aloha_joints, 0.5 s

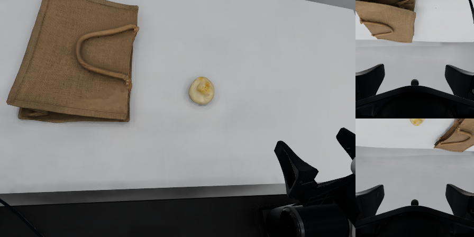R joints -1 0 -30 9 61 -5, 105 -262 350, 87 18 -46, -19 98 4, 100. L joints -5 0 -29 2 65 -3, 104 297 324, 85 -5 -52, 3 100 -4, 100. Camera -2 -2 720, 36 -15 -92, -5 -99 14
[-0.087, 0.007, -0.504, 0.029, 1.141, -0.055, 1.00, -0.015, 0.000, -0.518, 0.163, 1.068, -0.081, 1.00]

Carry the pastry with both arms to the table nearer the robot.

[-0.146, 0.246, -0.577, 0.009, 0.939, -0.032, 0.32, -0.007, 0.220, -0.603, 0.161, 1.049, 0.029, 0.32]
